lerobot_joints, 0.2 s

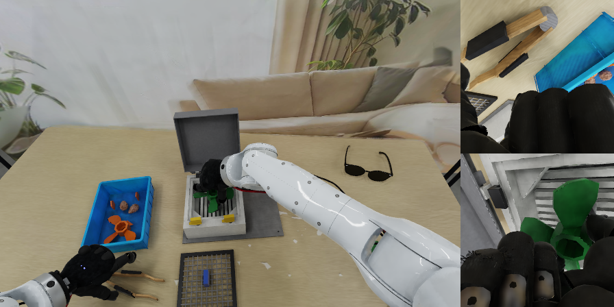R joints -42 -75 25 -64 -77 -32 17, 513 65 84, -9 7 -99, -66 -75 1, 35, tips -21 -106 223, -15 -162 198, -1 -115 125, 6 -114 112, 16 -123 108. L joints 120 -9 -61 -113 49 13 17, 280 298 71, -4 -30 -95, 97 -22 3, 62, tips -29 106 210, -10 182 202, 0 121 121, 2 119 99, 18 123 95. Camera 87 -23 721, 68 5 -74, 1 -100 -5
{"right_j1.pos": -41.7, "right_j2.pos": -75.3, "right_j3.pos": 25.0, "right_j4.pos": -64.1, "right_j5.pos": -76.6, "right_j6.pos": -31.6, "right_j7.pos": 16.5, "right_grip.pos": 37, "right_thumb_x.pos": -20.5, "right_thumb_y.pos": -105.7, "right_thumb_z.pos": 223.2, "right_index_x.pos": -14.6, "right_index_y.pos": -162.2, "right_index_z.pos": 197.9, "right_middle_x.pos": -1.3, "right_middle_y.pos": -115.2, "right_middle_z.pos": 124.8, "right_ring_x.pos": 6.2, "right_ring_y.pos": -114.2, "right_ring_z.pos": 111.6, "right_little_x.pos": 15.5, "right_little_y.pos": -123.2, "right_little_z.pos": 108.5, "left_j1.pos": 119.9, "left_j2.pos": -8.7, "left_j3.pos": -60.6, "left_j4.pos": -113.3, "left_j5.pos": 49.4, "left_j6.pos": 12.9, "left_j7.pos": 17.3, "left_grip.pos": 63, "left_thumb_x.pos": -28.9, "left_thumb_y.pos": 106.3, "left_thumb_z.pos": 210.1, "left_index_x.pos": -10.0, "left_index_y.pos": 182.0, "left_index_z.pos": 201.5, "left_middle_x.pos": -0.2, "left_middle_y.pos": 121.4, "left_middle_z.pos": 120.7, "left_ring_x.pos": 1.9, "left_ring_y.pos": 118.6, "left_ring_z.pos": 98.9, "left_little_x.pos": 18.4, "left_little_y.pos": 122.6, "left_little_z.pos": 95.4}

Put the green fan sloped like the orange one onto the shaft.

{"right_j1.pos": -41.9, "right_j2.pos": -75.5, "right_j3.pos": 24.9, "right_j4.pos": -63.6, "right_j5.pos": -77.1, "right_j6.pos": -31.2, "right_j7.pos": 16.1, "right_grip.pos": 23, "right_thumb_x.pos": -21.0, "right_thumb_y.pos": -106.2, "right_thumb_z.pos": 223.2, "right_index_x.pos": -14.9, "right_index_y.pos": -162.7, "right_index_z.pos": 198.1, "right_middle_x.pos": -1.3, "right_middle_y.pos": -115.2, "right_middle_z.pos": 124.8, "right_ring_x.pos": 6.1, "right_ring_y.pos": -114.2, "right_ring_z.pos": 111.5, "right_little_x.pos": 15.5, "right_little_y.pos": -123.2, "right_little_z.pos": 108.5, "left_j1.pos": 119.9, "left_j2.pos": -8.7, "left_j3.pos": -60.6, "left_j4.pos": -113.3, "left_j5.pos": 49.4, "left_j6.pos": 12.9, "left_j7.pos": 17.3, "left_grip.pos": 66, "left_thumb_x.pos": -28.7, "left_thumb_y.pos": 106.3, "left_thumb_z.pos": 210.1, "left_index_x.pos": -9.9, "left_index_y.pos": 181.9, "left_index_z.pos": 201.5, "left_middle_x.pos": -0.2, "left_middle_y.pos": 121.4, "left_middle_z.pos": 120.8, "left_ring_x.pos": 1.9, "left_ring_y.pos": 118.6, "left_ring_z.pos": 98.9, "left_little_x.pos": 18.5, "left_little_y.pos": 122.5, "left_little_z.pos": 95.4}
